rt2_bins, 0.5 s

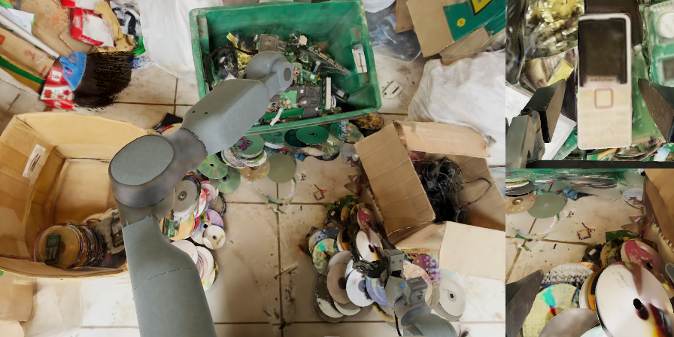R 298 -223 211, 79 10 -60, 14 -99 2, 101. L 767 75 337, 57 -6 -82, -7 -100 2, 62. Camera 148 196 1158, 37 -9 -92, -4 -100 9

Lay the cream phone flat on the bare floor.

0 128 128 128 128 128 128 0 128 128 127 127 128 128 255
